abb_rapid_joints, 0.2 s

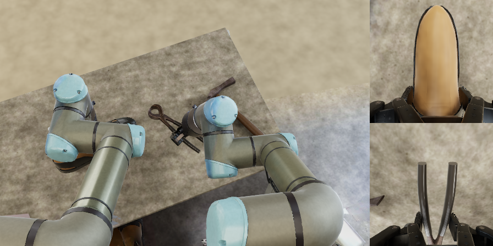R joints 94 -75 123 -157 -73 -40, 528 29 84, 28 32 -91, -74 67 1, 42. L joints 82 -82 117 -125 -91 53, 488 286 98, -1 0 -100, 87 50 0, 69. Camera -120 42 1461, 44 -2 -90, -4 -100 0
T_ROB_R: MoveAbsJ [93.8,-75.2,123.3,-157.0,-73.1,-40.3], vmax, fine, tool0;
T_ROB_R: g_MoveTo 42.3;
T_ROB_L: MoveAbsJ [82.2,-82.0,117.3,-125.2,-90.6,53.0], vmax, fine, tool0;
T_ROB_L: g_MoveTo 69.3;

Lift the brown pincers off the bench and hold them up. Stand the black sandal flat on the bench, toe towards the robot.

T_ROB_R: MoveAbsJ [85.6,-79.3,117.7,-139.1,-66.9,-65.4], vmax, fine, tool0;
T_ROB_R: g_MoveTo 1.7;
T_ROB_L: MoveAbsJ [77.3,-81.0,114.8,-123.7,-90.9,74.6], vmax, fine, tool0;
T_ROB_L: g_MoveTo 28.7;
